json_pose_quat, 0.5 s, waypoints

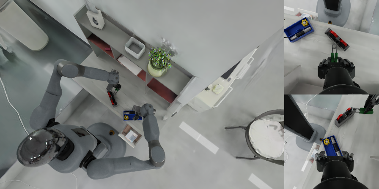R 415 -135 91, -17 30 -94, 94 35 -6, 81. L 498 128 107, -1 0 -100, -23 97 0, 32. Camera 288 -314 1611, 20 15 -97, 62 -79 0
{"right": {"position": [0.415, -0.135, 0.091], "rotation": [0.160, -0.567, -0.804, -0.077], "gripper": 0.081}, "left": {"position": [0.498, 0.128, 0.107], "rotation": [0.003, 0.115, -0.993, 0.000], "gripper": 0.032}}

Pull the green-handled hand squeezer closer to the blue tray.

{"right": {"position": [0.335, -0.173, 0.097], "rotation": [0.113, -0.862, -0.489, -0.069], "gripper": 0.102}, "left": {"position": [0.519, 0.029, 0.047], "rotation": [0.002, 0.258, -0.966, 0.003], "gripper": 0.000}}
